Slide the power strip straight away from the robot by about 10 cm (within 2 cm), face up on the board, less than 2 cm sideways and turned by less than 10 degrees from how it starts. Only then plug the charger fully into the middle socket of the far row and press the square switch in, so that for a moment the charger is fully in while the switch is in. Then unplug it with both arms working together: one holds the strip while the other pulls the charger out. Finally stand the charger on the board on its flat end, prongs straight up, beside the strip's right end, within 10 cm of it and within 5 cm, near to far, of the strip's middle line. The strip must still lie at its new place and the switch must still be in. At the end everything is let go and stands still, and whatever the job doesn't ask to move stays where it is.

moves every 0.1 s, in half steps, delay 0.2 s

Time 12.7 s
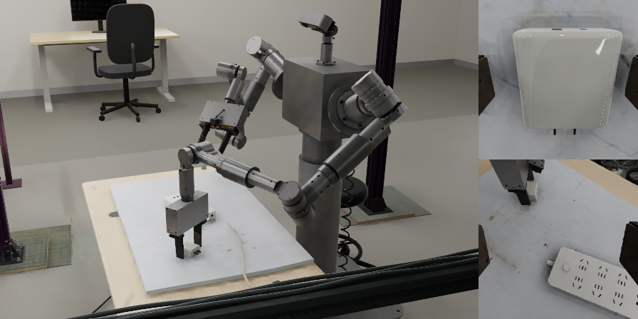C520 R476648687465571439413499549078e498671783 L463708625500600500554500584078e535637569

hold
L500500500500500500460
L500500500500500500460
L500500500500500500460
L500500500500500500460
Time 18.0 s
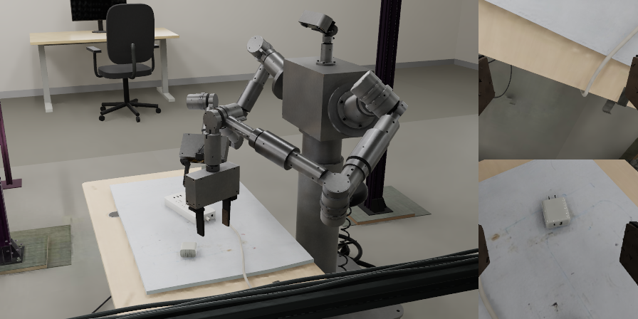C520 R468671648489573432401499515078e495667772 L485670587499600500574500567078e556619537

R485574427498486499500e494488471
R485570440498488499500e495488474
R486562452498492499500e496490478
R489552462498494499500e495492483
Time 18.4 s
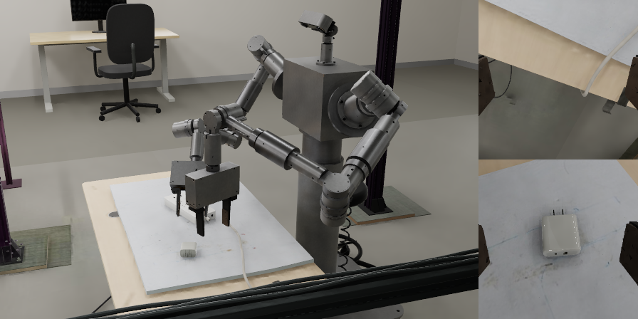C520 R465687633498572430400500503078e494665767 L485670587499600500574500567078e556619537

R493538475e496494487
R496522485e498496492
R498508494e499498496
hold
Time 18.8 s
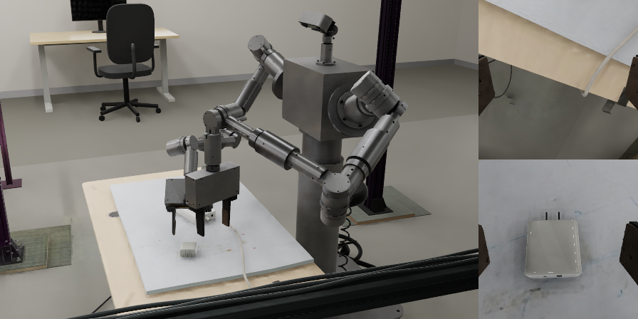C520 R463696627500571429400501501078e493664764 L485670587499600500574500567078e556619537

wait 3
R502522491500498500500e503498495
R504564476500496500500e509498487
R505572476e508498485
R505538488e504498493
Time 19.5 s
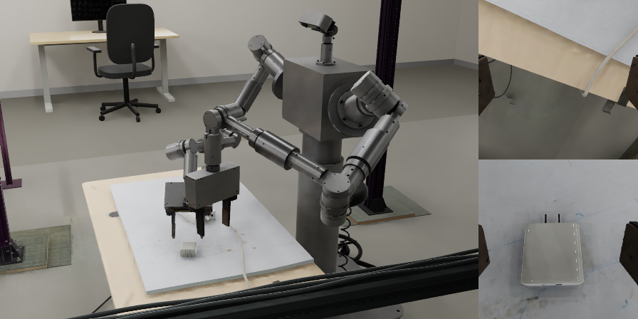C520 R463702624501570429400500499078e493663763 L485670587499600500574500567078e556619537

R501506498
hold
hold
hold
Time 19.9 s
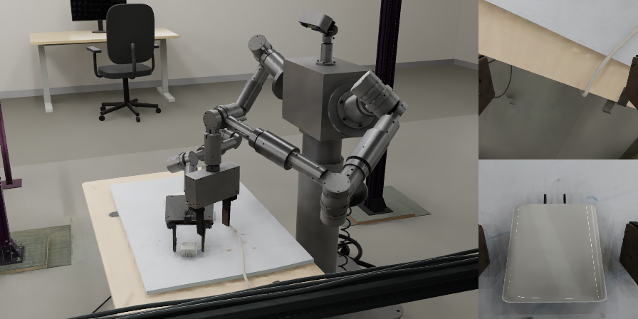C520 R463707623501571430400501499078e494663762 L485670587499600500574500567078e556619537

R500500500501500502460
R500500500501500502460
R500500500500500500460
R500500500500500500460
R500500500500500500460
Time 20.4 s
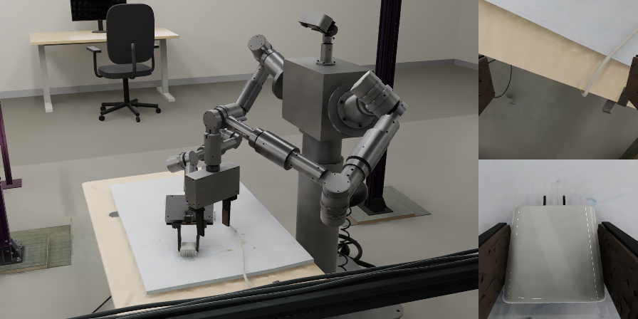C520 R463707623501571430400500499047e494663762 L485670587499600500574500567078e556619537

R500500500500500500460
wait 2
R502478499
R502456499
R494440537506490513490
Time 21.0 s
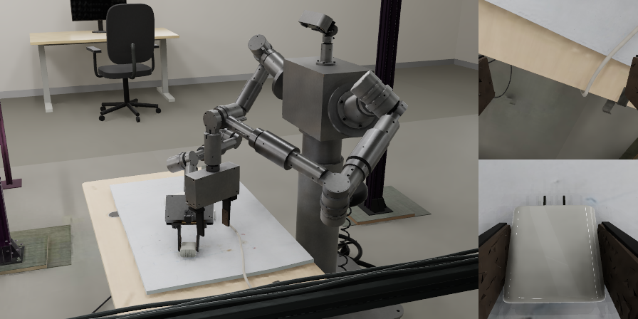C520 R464706623501571430400500499047e493663763 L485670587499600500574500567078e556619537

R490436576512482526490
R485436592513480532490
R487436593515480531490
R490462553509452547490
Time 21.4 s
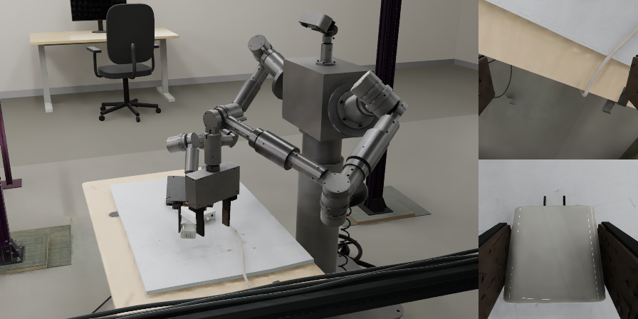C520 R463692635498575434402486487047e487663768 L485670587499600500574500567078e556619537

R497492511506426563490
R496500501507420567490
R498500501505418567490
R496498501503454539490
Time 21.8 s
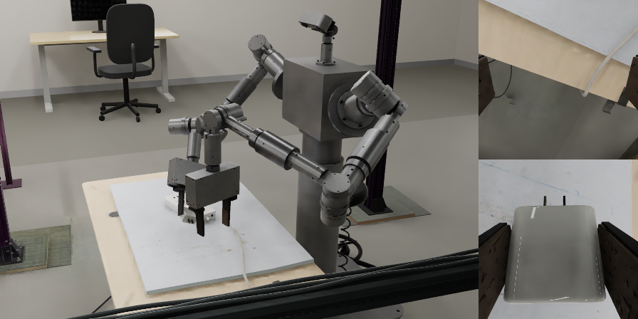C520 R462688642495578437432451445047e477660775 L485670587499600500574500567078e556619537

R496500501500490508490
hold
hold
hold
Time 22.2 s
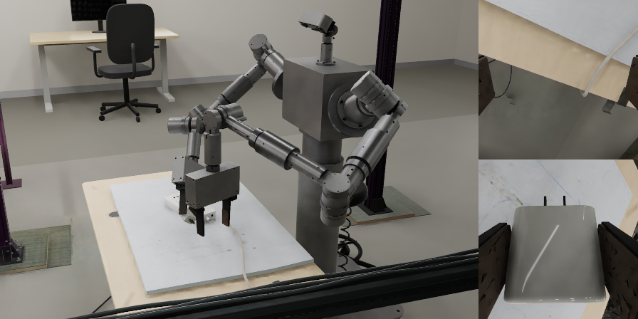C520 R462687642495577437454442433047e471656777 L485670587499600500574500567078e556619537

R496500507502498508490e497498503
R489506532507488523490e489498520
R478512562514476542490e481496541
R472514589521466558490e475494557
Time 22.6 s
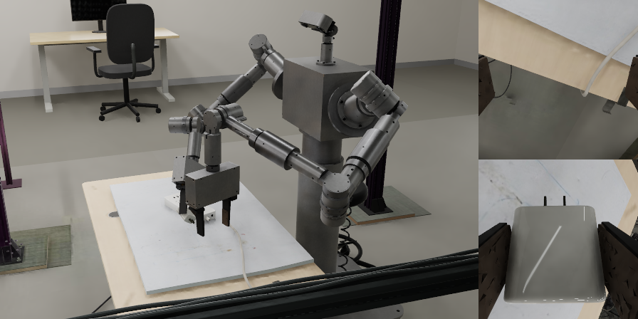C520 R461687644492578437462440430047e469656780 L485670587499600500574500567078e556619537

R468516613528460569490e472490575
R470516627534456574490e470486585
R476510634536452575490e474482591
R485504635537454571490e478480592
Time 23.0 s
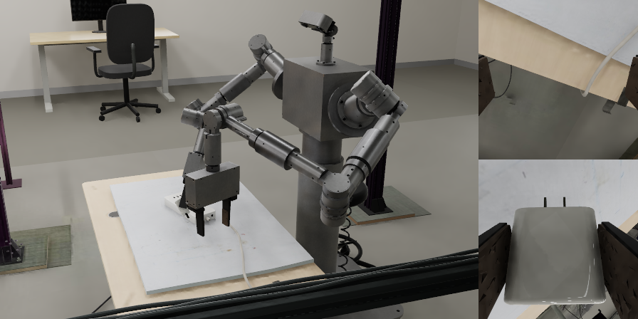C520 R455691667470580448514449415047e464654793 L485670587499600500574500567078e556619537

R495498626537460562490e483478584
R501496604531468549490e488480568
R502494580523474537490e491482557
R502496551514484521490e496488537
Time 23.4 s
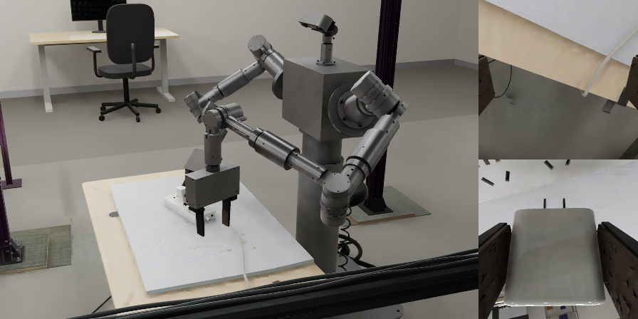C520 R454690692449573455556489418047e461651809 L485670587499600500574500567078e556619537

R500500521506496507490e499496513
hold
hold
hold
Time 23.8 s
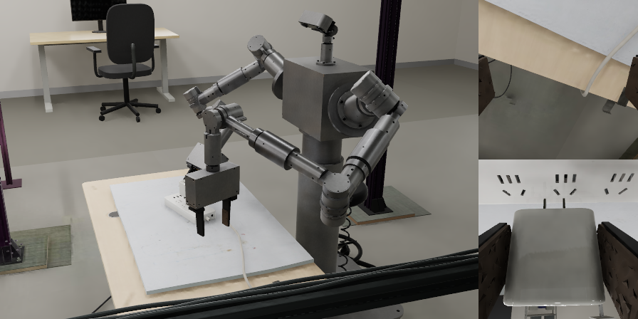C520 R454690699445571456562500422047e460649815 L485670587499600500574500567078e556619537

hold
R502502499 L500500500500500500460
R502504501 L500500500499500498460
R503506503 L500500500500500500460
R502506501502500501490 L500500500500500500460
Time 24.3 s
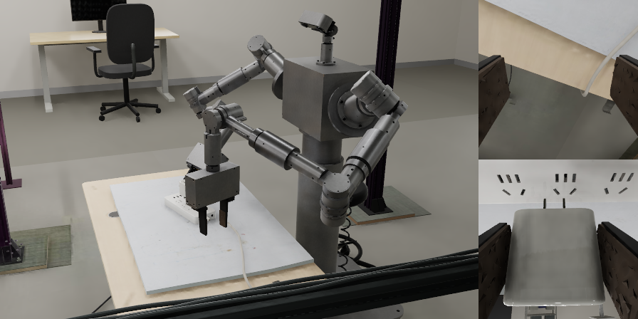C520 R454690699445571456562500422047e460649815 L485670588500600501574500567043e556619537

R502506499 L500500500500500500471
R504506499 L500500500500500500493
R502506499
R501504498
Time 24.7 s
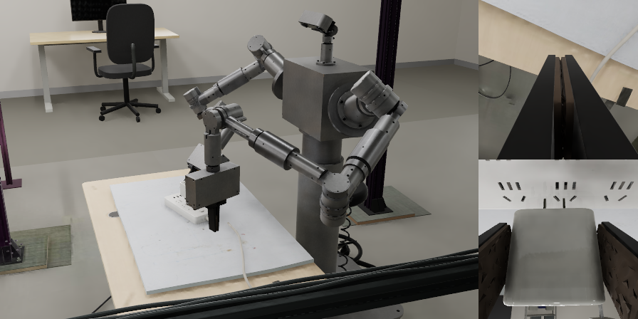C520 R455692699445571457562501422047e460649814 L485670588500600501574500567000e556619537

R499504498
R501504498
R501504498
R501506498498500499490
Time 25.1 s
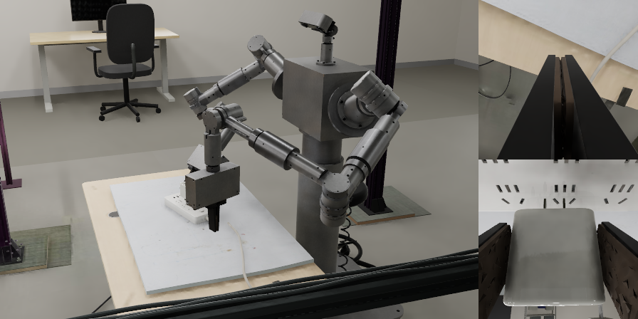C520 R455692699444571457562501422047e460649814 L485670588500600501574500567000e556619537

R500506500
R500506500
R501504498
R501504498
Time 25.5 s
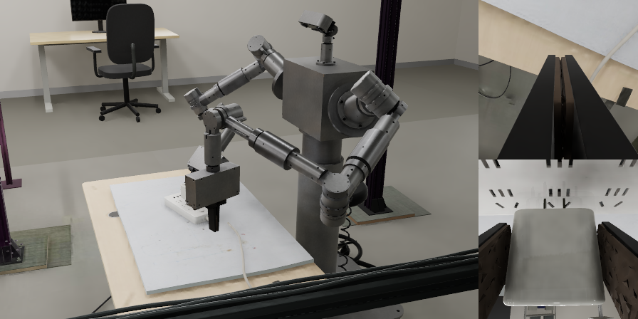C520 R455693698445571456562500422047e461650814 L485670588500600501574500567000e556619537

hold
hold
hold
hold
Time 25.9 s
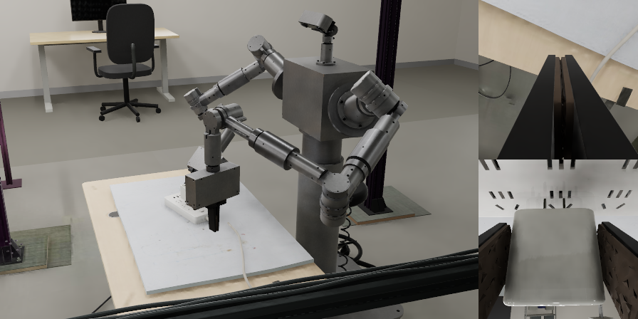C520 R455694698445571456562500422047e461650814 L485670588500600501574500567000e556619537

R502502499
R501504498
R501506496
R501506496
R503506497
R503506497
R501504498
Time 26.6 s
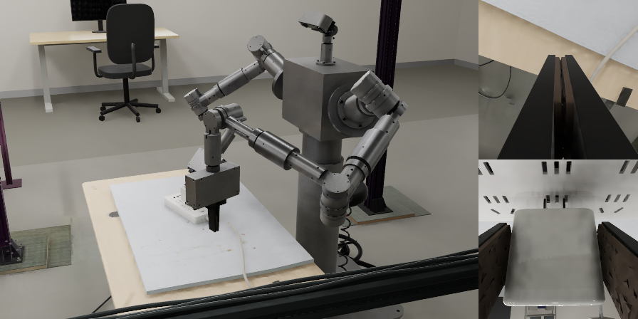C520 R455695698445571456562500422047e461650814 L485670588500600501574500567000e556619537

R500504500
R500506500
R500508500
R500508500
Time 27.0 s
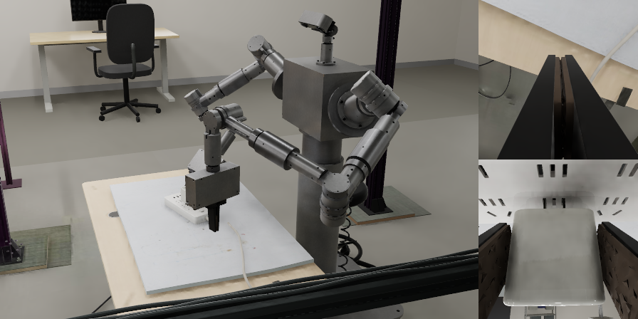C520 R455696697445571456562500422047e462651814 L485670588500600501574500567000e556619537

R500508500
R500508500
R502508501
R501506502
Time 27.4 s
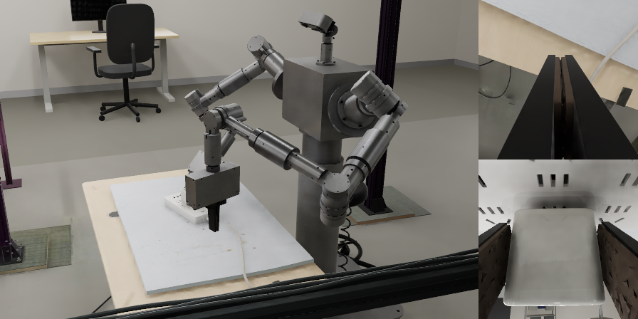C520 R455698697445571456562500422047e462651814 L485670588500600501574500567000e556619537

R500508500
R500508500
R501508502
R500508500
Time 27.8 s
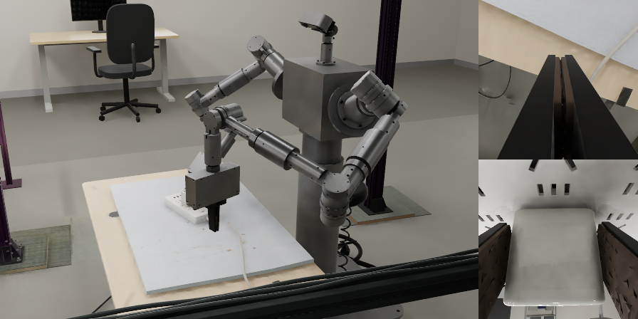C520 R455699697445571456562500422047e462651814 L485670588500600501574500567000e556619537

R500508500
R501506502
R500500500
R500500500
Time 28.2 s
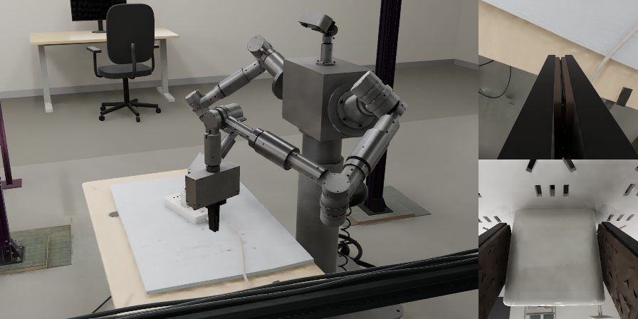C520 R455699697444570455562500422047e463651815 L485670588500600501574500567000e556619537

hold
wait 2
L496506509502502501500e497508505
L486524539509508504500e495530518
L476548582519516507500e492560538
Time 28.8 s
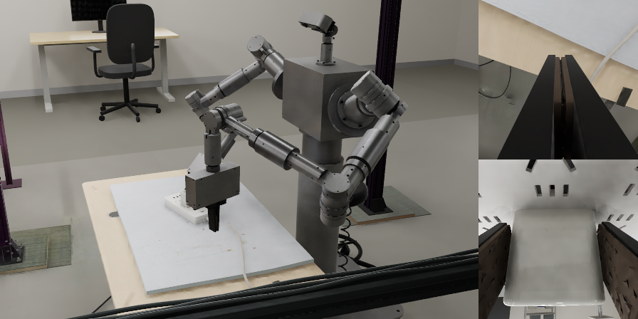C520 R455699697444570455562500422047e463651814 L485671588499600501575500567000e556622539

L468566621530522510500e494588558
L465576654537524512500e501608577
L467578676542522517500e511620597
L472572693545520520500e527624615
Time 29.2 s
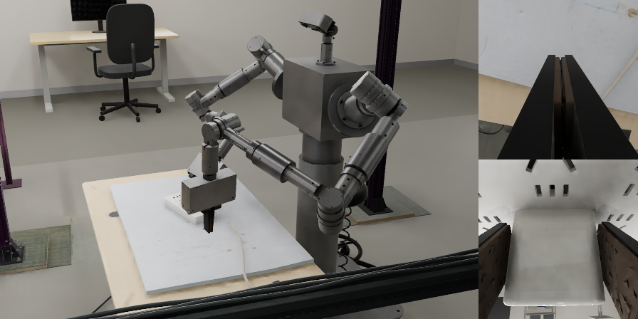C520 R455699697444570455562500422047e463651814 L478683612493598521584494554000e556637550

L475560696546518522500e538620631
L479544695546514522500e547606643
L484530684542506521500e555590647
L487518664537502521500e559570641
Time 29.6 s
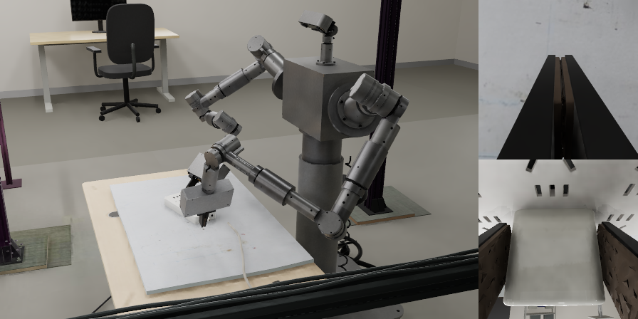C520 R455699697444570455562500422047e463651814 L471695652482583553592494540000e563660575

L491506636532500518500e557548625
L492500609525496516500e550532610
L494498579518494512500e541520584
L497498547510496505500e523508552
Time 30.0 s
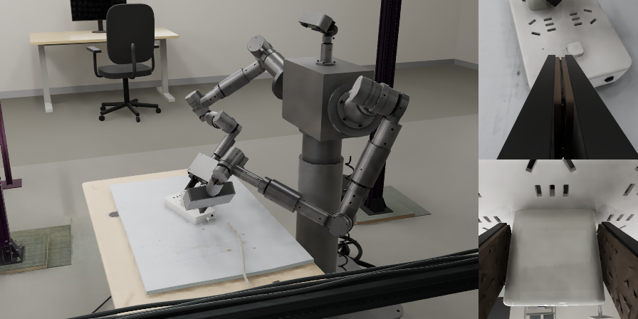C520 R455699697444570455562500422047e463651814 L468697681471566570592499539000e572671599

L499500519e508502521
hold
hold
hold
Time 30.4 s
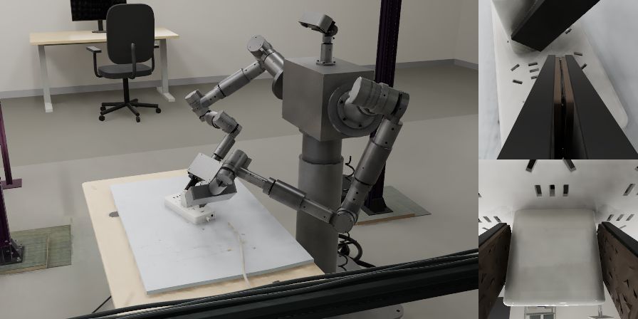C520 R455699697444570455562500422047e463651814 L468697687469562572592500540000e576673608

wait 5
L502502499
L501502498
L499504498
L500506500e495498476
L502506499e497498474
L501506498
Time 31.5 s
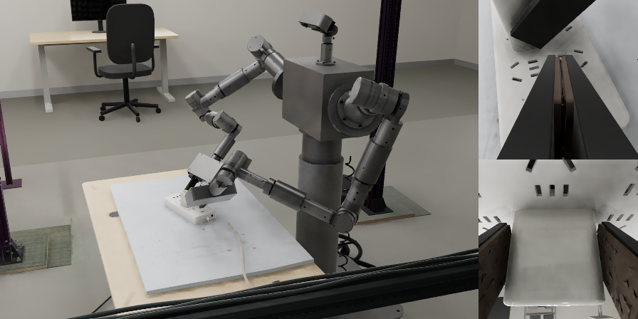C520 R455699697444570455562500422047e463651814 L468698687468562572591500541000e576673607

L499504498
L500504500
L502506499
L502506499e498498486
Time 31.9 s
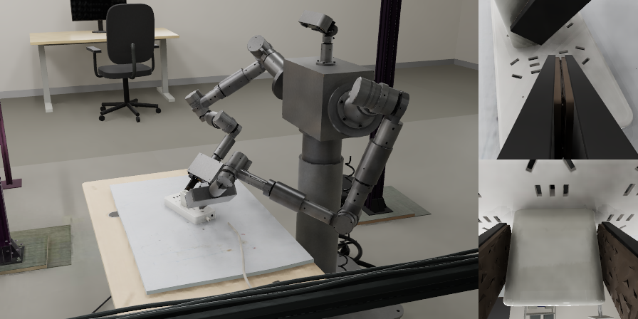C520 R455699697444570455562500422047e463651814 L468699686468562572591500541000e576673605

L500506500e497498482
L499506498
L499504498
L500504500
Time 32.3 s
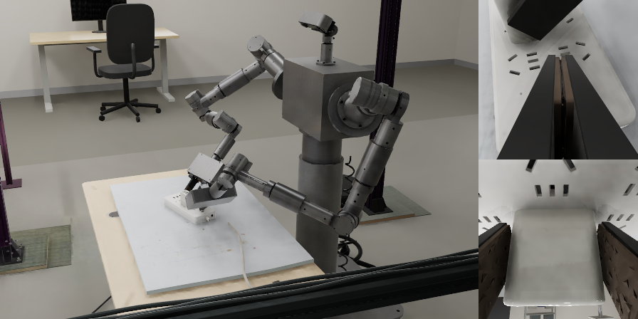C520 R455699697444570455562500422047e463651814 L468700686468562572591500540000e576673603

L500506500
L500506500
L500506500
L502504499
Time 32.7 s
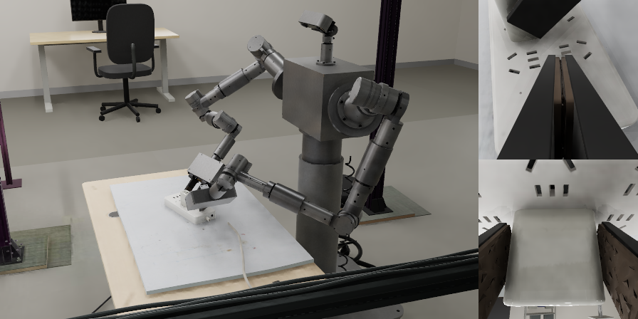C520 R455699697444570455562500422047e463651814 L468701686468562572591500541000e576673603

L502506499
L500500500
L500500500
hold
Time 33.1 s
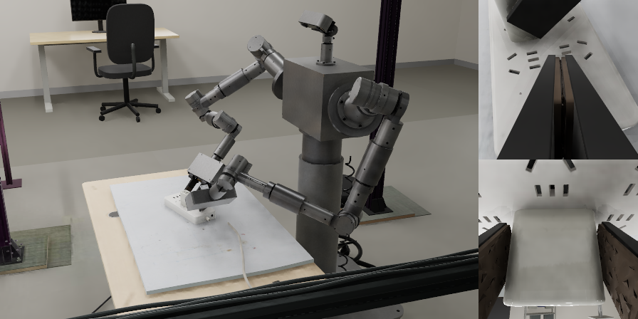C520 R455699697444570455562500422047e463651814 L468701687468561572591500541000e576673603

hold
L501494498
L503488495
L505492490
L506498486
L506506486
L505514488
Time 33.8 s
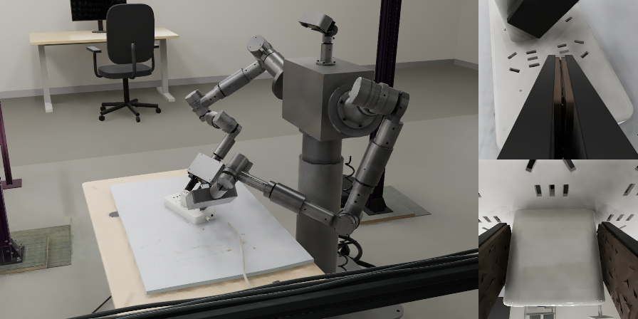C520 R455699697444570455562500422047e463651814 L469700685468562572591500540000e577673602

L502514493
L501510498
R501494502 L502506499
R501486502 L500504500
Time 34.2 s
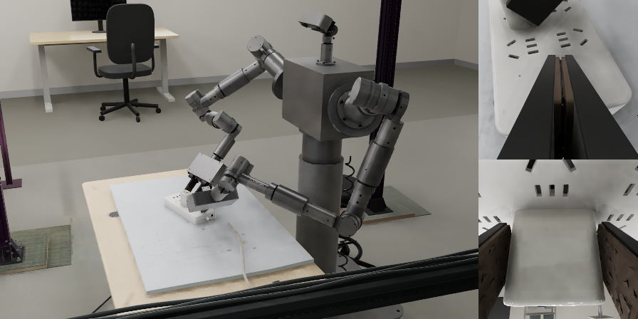C520 R455699697444570455562500422047e462651814 L469701684468561573592500540000e578673602

R501482502
R502476499 L501504498
R501474498 L501504498
R502474499 L501504498
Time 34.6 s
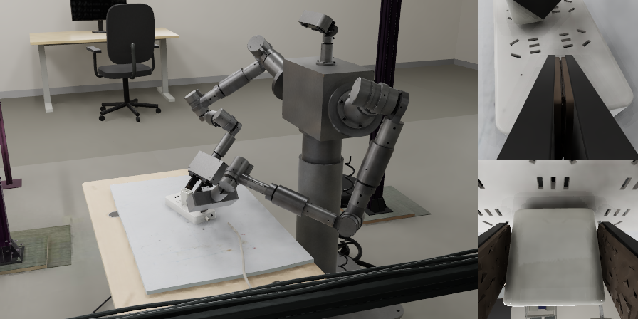C520 R455696698445571456562500422047e462651814 L469701684468561573591500540000e578673602

R500478500
R500484500
R485466534490512495490 L515478465
R469448567482524487490 L529454433
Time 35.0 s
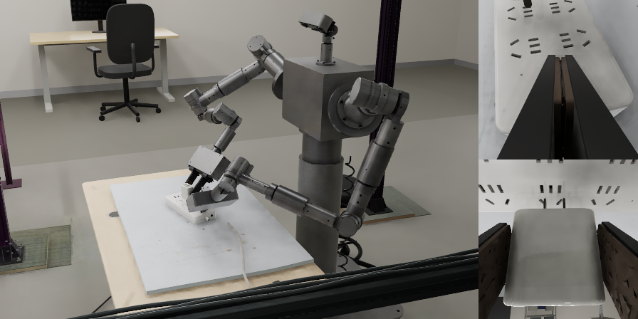C520 R456692697445571456562499422047e461649816 L469701684468561573591500540000e579673600

R461444582479528483490 L531444420
R462444584479526483490 L534444422
R462444584480528483490 L534444422
R463446581480528483490 L532446424
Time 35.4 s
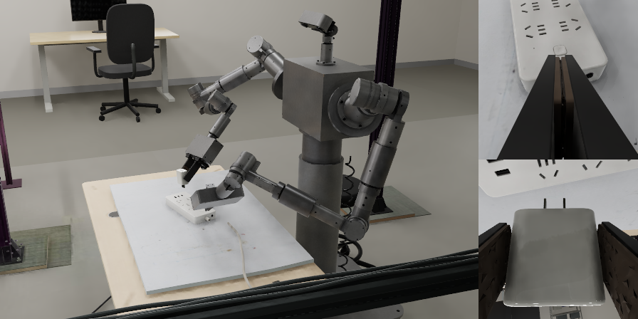C520 R449680712445570455546480413047e464646829 L476691669468562572592500540000e583673593

R478468548463548471490 L518468453
R492492517446570457490 L504494486
R501502502441574453490
R502502501441576453490
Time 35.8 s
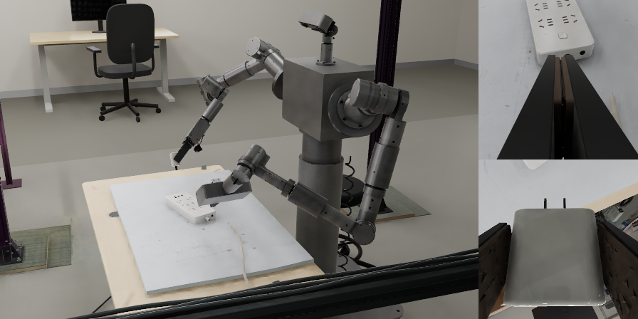C520 R444672723444570456505450414047e473647841 L479683658468562572591500541000e586672587

R502504501441576453490
R502502499441576453490
R504504499441574453490
R504502499438576451490
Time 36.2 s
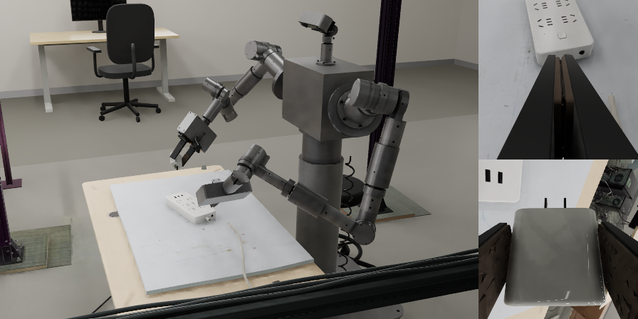C520 R444672723444570456443429459047e493661836 L479684658468562572591500541000e586672587

R502502501467542472490
R502502499494510493490
hold
hold
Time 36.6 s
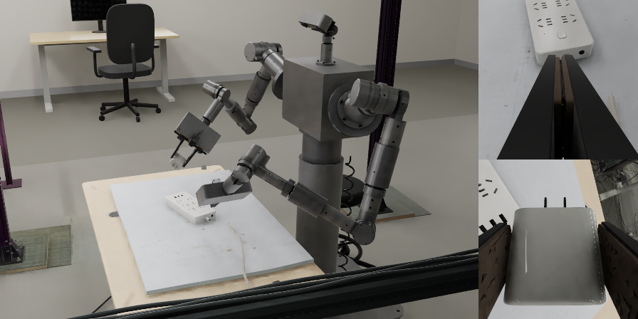C520 R444672723444571457422438500047e509669828 L479684658468562572591500541000e586672587

hold
R499506498494504495490e515502500
R495526497480516483490e551508496
R487552499465532471490e595512489
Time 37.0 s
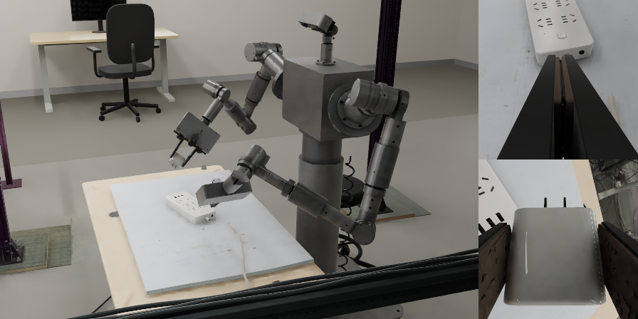C520 R444673723445571456421439501047e513670828 L479684658468562572591500541000e586672587

R481574512455548461490e627510480
R476592534452560456490e645502469
R476602555452566456490e648490464
R483602570458566462490e635480461
